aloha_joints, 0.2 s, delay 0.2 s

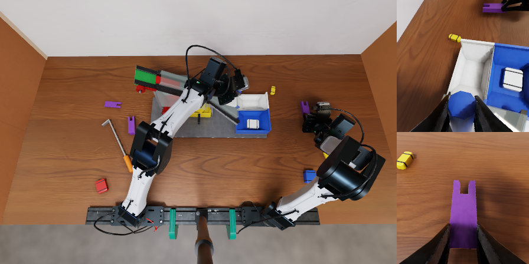R joints -38 116 54 19 -32 -25, 417 -466 43, 81 2 -58, 2 -100 -2, 27. L joints -32 133 114 -28 30 37, 469 -138 156, 25 -74 -63, -97 -22 -13, 25. Camera 49 9 891, 32 1 -95, 0 -100 -1
[-0.551, 2.316, 1.991, -0.481, 0.522, 0.650, 0.26, -0.664, 2.032, 0.941, 0.333, -0.551, -0.429, 0.29]

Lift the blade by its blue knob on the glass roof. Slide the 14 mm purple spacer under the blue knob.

[-0.561, 2.328, 2.064, -0.541, 0.521, 0.650, 0.00, -0.561, 1.814, 0.776, 0.320, -0.518, -0.279, 0.00]
